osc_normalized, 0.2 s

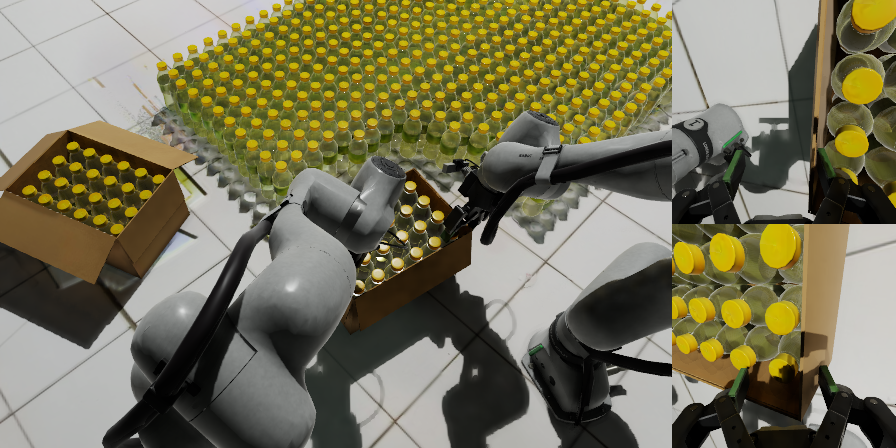R 280 -180 170, -16 39 -91, 35 -84 -42, 80. L 196 153 195, -13 36 -92, 34 -86 -38, 80. Camera -321 247 1191, 55 -12 -82, -19 -98 2

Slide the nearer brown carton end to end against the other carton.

[0.085, -0.117, -0.042, -0.021, -0.009, 0.004, -0.75, 0.072, -0.163, 0.074, -0.058, -0.064, 0.015, -0.76]
